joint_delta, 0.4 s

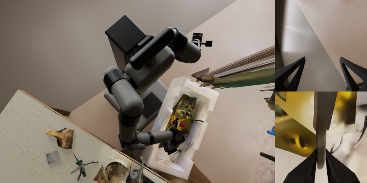R joints -23 26 -64 -87 -36 73 -64, 394 -156 -182, -14 -22 -97, 94 -33 -6, 21. L joints 33 11 52 -73 -4 27 2, 34 585 -291, -8 63 -77, 61 -58 -54, 89. Torso joints 575. Base. Camera 197 -209 1134, -13 12 -98, 68 73 0

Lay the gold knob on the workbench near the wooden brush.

R507500503500500497502517 L500500500500500500500499 B500500500
